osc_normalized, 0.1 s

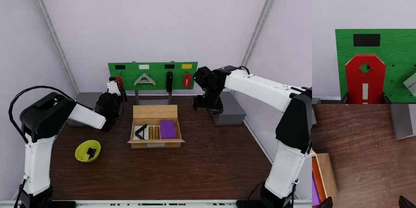R 362 -237 186, 30 -6 -95, -17 -98 1, 84. L 511 201 242, 98 2 21, 2 -100 0, 39. Camera -162 2 664, 77 0 -63, 0 -100 0

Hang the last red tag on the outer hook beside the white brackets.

[0.000, 0.000, 0.000, 0.000, 0.000, 0.000, -0.77, 0.015, -0.012, -0.014, 0.000, 0.000, 0.000, 1.00]
